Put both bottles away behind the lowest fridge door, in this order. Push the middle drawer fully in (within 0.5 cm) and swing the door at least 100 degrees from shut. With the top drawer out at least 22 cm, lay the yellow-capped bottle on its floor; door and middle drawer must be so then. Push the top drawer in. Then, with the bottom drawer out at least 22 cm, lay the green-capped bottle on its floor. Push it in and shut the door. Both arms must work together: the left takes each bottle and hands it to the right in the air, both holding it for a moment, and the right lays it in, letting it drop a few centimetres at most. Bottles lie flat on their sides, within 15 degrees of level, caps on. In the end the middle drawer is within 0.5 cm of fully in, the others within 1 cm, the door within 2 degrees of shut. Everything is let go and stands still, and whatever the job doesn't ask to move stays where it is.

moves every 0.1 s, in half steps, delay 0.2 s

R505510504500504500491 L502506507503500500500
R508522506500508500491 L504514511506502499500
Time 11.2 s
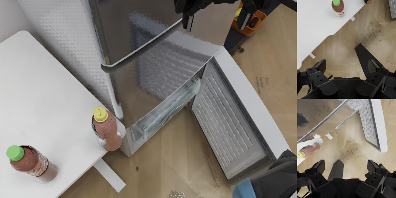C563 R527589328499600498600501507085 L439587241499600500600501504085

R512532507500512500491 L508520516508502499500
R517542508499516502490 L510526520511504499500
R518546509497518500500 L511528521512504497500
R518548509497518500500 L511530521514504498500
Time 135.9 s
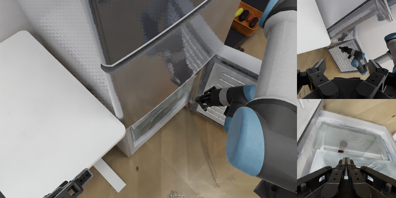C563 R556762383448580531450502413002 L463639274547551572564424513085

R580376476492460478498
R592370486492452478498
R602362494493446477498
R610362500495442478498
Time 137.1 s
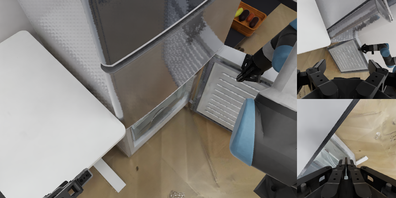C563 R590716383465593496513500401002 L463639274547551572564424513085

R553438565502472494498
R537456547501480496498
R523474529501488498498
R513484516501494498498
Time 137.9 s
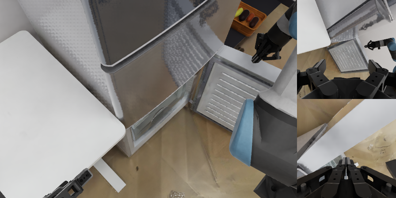C563 R601704395471595490532500405002 L463639274547551572564424513085

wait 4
R505506509
R511508519
R519512528
R522514533
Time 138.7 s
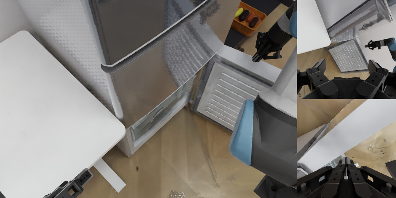C563 R601703396471595490533500406002 L463639274547551572564424513085

R524516537
R526516538
R526516538
R526516535
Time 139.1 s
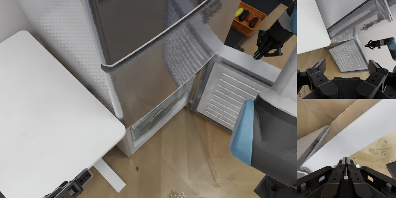C563 R604704400471595490533500406002 L463639274547551572564424513085

R526516535
R528516535
R527518537
R527518537
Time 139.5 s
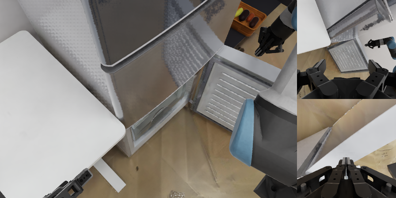C563 R607706405471595490533501406002 L463639274547551572564424513085

R526520535
R527522534
R525526533
R525530530
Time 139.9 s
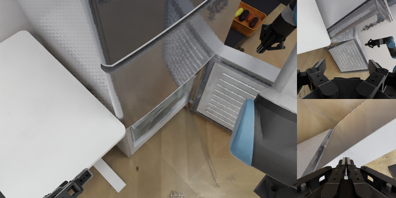C563 R610707410471595490533501406002 L463639274547551572564424513085

R521536525
R517542521
R513548513
R508552506
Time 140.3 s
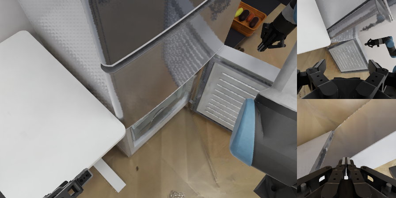C563 R613710414471595490533501406002 L463639274547551572564424513085

R506554502
R504554501
R503552500
R501552496
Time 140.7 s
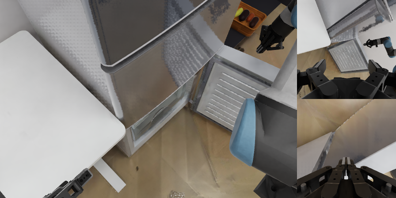C563 R613715415471595490533500406002 L463639274547551572564424513085

R497540490
R496530486
R494520482
R492514481499504502498
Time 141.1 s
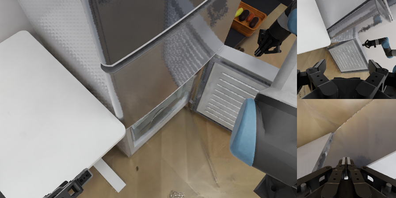C563 R613720414471595490533500406002 L463639274547551572564424513085

R493510479
R493508479499506502498
R491506475498508503498
R489504471498510503498
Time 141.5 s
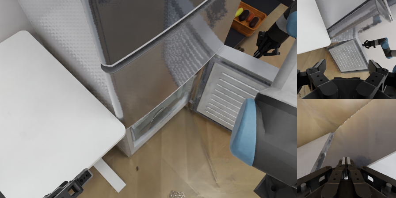C563 R612722413471595491532500405002 L463639274547551572564424513085

R487502464498514506498
R484502459498518506498
R479502455498520506498
R478502454498522506498
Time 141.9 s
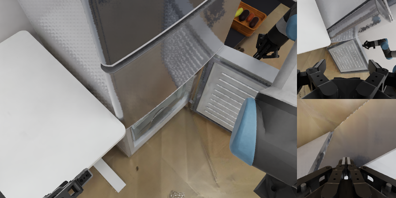C563 R611722410469595491529500404002 L463639274547551572564424513085

R476502453498522506498
R478500454498522506498
R476500456499522507498
R473500456499522507498
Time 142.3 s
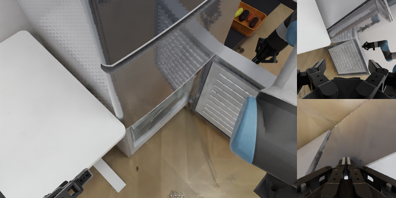C563 R608722404466594493520500402002 L463639274547551572564424513085

R471500459499524507498
R471500459498524509498
R468500460498524509498
R470500461498522509498
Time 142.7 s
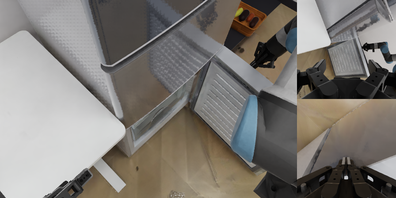C563 R605722399463593496511500401002 L463639274547551572564424513085

R469500462499522507498
R466500466499522507498
R463500466499522507498
R462500467499522507498
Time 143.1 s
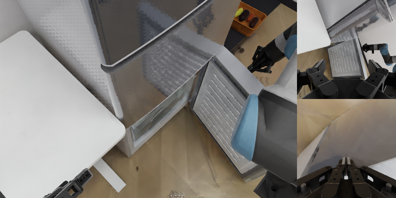C563 R602722396460592499503500400002 L463639274547551572564424513085

R460498466499522507498
R462500467499522507498
R461500469499522507498
R460500471499522507498
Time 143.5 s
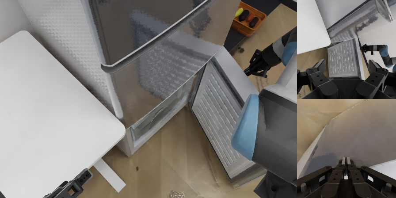C563 R598722392458591503494500400002 L463639274547551572564424513085

R458502472499522507498
R455502473501524508498
R453502473501524508498
R454502474501522508498
